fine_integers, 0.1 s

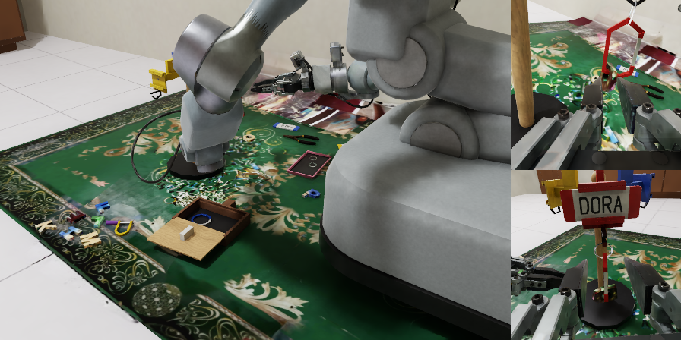R 377 -40 261, 89 42 -17, 43 -90 0, 37. L 411 43 193, 47 -86 -21, -82 -51 24, 15. Camera -365 993 696, 51 -71 -48, -81 -58 -1
37742,-3956,26062,-21565,-4786,-18125,3670,41097,4339,19306,18152,-7879,12738,1526

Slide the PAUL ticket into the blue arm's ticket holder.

37742,-3984,26064,-21554,-4784,-18131,3863,40791,4193,19410,18156,-7867,12711,1732
